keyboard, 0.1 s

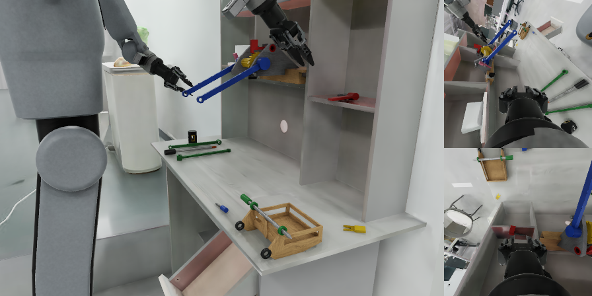R 215 33 881, 63 75 18, -34 6 94, 41. L -115 155 1300, 79 50 -36, -52 85 4, 25. Camera 410, 0 28 96, 100 0 0

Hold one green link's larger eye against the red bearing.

R> f8 s1 e1 x1 L> d2 w2 i1 e1
